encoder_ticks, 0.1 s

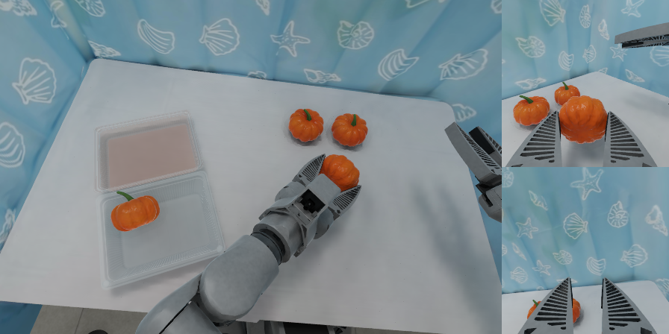R joints -129 -4 18 -155 33 -18 -1, 424 -302 203, 98 -1 -18, -6 -97 -25, 54. L joints 80 44 31 -138 -28 32 -4, 415 -97 91, 55 -75 -37, -81 -58 -1, 84. Camera 236 147 560, 41 -13 -90, -14 -99 7
583,2000,2256,283,2419,1842,2034,54,2963,2553,2399,482,1727,2411,2004,84

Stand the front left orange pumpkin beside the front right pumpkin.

583,2000,2256,283,2419,1842,2034,54,2875,2514,2452,570,1747,2370,1931,82
